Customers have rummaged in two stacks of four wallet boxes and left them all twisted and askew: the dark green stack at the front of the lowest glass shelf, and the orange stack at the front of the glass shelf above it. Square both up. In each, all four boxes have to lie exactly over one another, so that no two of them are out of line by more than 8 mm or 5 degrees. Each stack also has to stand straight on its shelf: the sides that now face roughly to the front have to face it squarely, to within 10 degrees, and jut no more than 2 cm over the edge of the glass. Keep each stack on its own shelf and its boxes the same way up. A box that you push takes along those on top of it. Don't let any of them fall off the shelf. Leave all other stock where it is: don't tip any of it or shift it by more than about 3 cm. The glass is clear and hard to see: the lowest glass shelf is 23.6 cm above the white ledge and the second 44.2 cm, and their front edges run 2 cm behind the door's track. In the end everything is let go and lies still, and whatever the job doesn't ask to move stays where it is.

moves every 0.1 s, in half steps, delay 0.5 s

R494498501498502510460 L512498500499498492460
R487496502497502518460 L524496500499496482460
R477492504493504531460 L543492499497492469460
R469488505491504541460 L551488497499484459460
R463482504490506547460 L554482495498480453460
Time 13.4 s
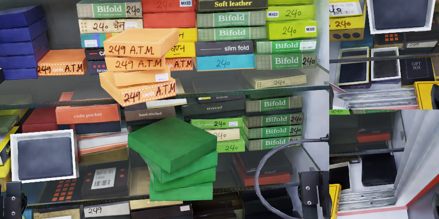C523 R564589369501554584600500499098 L428587366497553584600500504098

R461482501489508551469 L547478496499472449469
R457482501490508555484 L540474501499468447484
R455482500490506555500 L540470503501466447500
R453482500490506557500 L535466506503462448500
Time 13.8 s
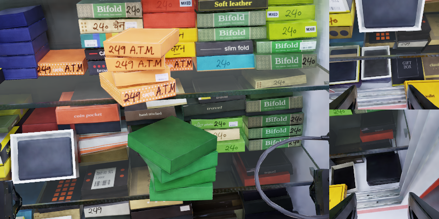C523 R561589370495556583599511498031 L435588367506556583599488500031

R451478502490504557500 L533462508503460446500
R451476502492504557500 L529460511503456446500
R451476502492504557500 L526460513504456444500
R451476502492504557500 L528460517504456442500
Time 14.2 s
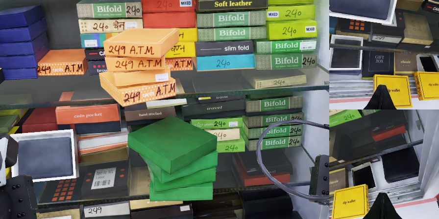C523 R557587371486558580594533493000 L447588365519558579594465504000

R451474502492504557500 L531462520504458442500
R451472504492504557500 L537466523502460441500
R453472504492504557500 L541468521502462441500
R454472506492504557500 L541472521500462443500
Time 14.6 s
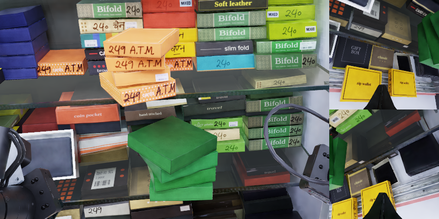C523 R552585372474557578582555487000 L457586364527556578582444511000

R456474509492504557500 L543476522498464443500
R458476507493504554500 L539480521497466447500
R462476506496504548500 L535482520498468451500
R469476505497502540500 L528484517501472458500
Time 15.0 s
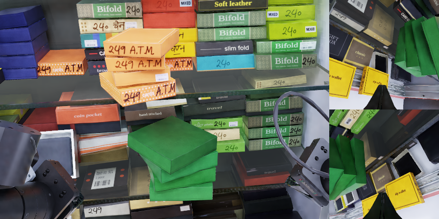C523 R546583372462553576565574481000 L466583364534550580563425520000

R479480504501500529500 L516486515501478470500
R481482505500500524500 L510488514502480474500
R481484503501500520500 L510488512502484478500
R479484503503498519500 L514490511501486480500
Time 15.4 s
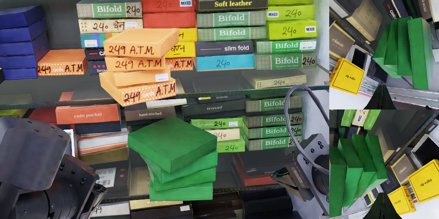C523 R541581373452546574543586475000 L474581365537544582541413528000

R484484501503498519500 L515492509501488482500
R485484504503498519500 L515494509501488482500
R483484503503498517500 L515496509501488482500
R484486501504498515500 L511496508502490486500
